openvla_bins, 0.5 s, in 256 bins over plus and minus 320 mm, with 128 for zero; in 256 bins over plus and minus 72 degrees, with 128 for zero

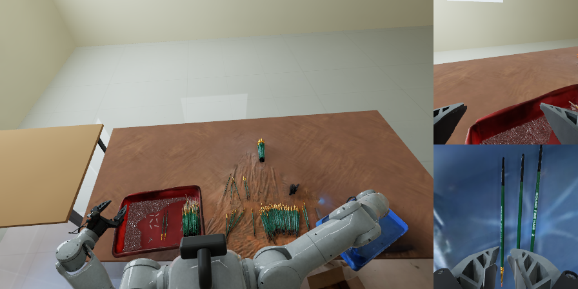R 693 416 1074, 22 67 71, 96 -27 -4, 15. L -458 277 1009, 29 -52 80, 96 21 -21, 79. Camera 1152, -3 -65 -76

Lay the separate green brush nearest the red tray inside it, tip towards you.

113 105 112 128 128 128 52 128 128 128 128 128 128 255
